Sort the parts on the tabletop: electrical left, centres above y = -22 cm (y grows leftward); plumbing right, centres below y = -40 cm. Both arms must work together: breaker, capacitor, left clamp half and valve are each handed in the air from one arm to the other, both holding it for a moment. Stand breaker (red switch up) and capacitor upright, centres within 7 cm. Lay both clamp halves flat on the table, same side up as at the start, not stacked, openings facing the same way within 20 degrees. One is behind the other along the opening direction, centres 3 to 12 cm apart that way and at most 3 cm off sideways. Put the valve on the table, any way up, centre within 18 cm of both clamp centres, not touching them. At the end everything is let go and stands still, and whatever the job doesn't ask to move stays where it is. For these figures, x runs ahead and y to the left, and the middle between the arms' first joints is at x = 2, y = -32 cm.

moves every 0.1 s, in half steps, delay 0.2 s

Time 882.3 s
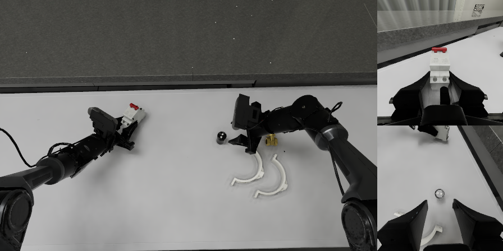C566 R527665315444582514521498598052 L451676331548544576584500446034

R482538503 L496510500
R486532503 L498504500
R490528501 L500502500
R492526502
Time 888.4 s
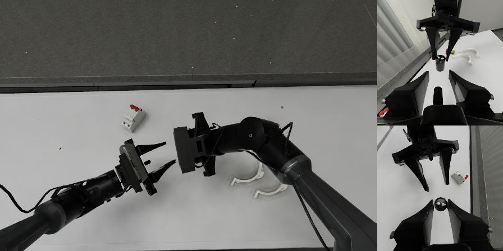C566 R494647299442579521482462591027 L485651297583522552543535417046

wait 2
L514502509
L527506517
L535510522500500498500
L531512522
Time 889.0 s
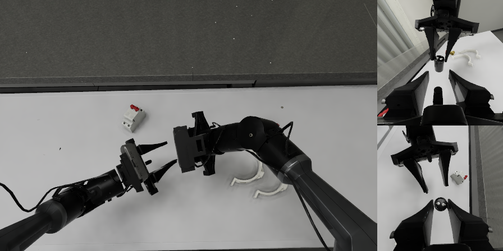C566 R494647299442578521482462591027 L488651298583520551543535417046

L523510519
L513506513
L509504510
L509504510
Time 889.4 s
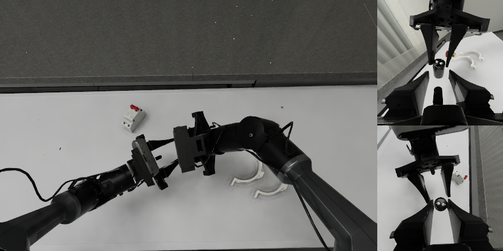C566 R494647299442578521482462591027 L492652301584519551543534417046

L511504511
L511504511
L510504508
L510502508
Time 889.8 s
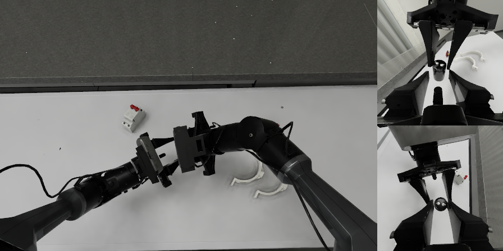C566 R494647299442578521482462591027 L494653303583520551543534417046

L506500506500500502491
L502500504500500502491
hold
hold
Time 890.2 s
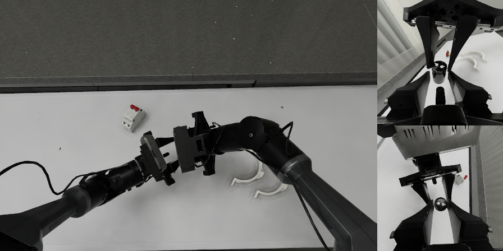C566 R494647299442578521482462591027 L495654303583520551543534417038

hold
hold
L498496500502500502462
L500496500502500502462
L500496498502500500473
